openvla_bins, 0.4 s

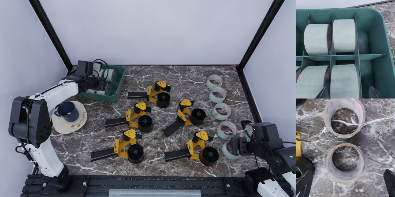R 407 191 763, 1 5 100, 100 -3 -1, 94. L -257 -85 958, 16 -10 98, 98 16 -14, 55. Camera 860, -2 -57 -82

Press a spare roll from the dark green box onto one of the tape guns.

128 128 128 128 128 128 255 128 135 137 128 128 128 152
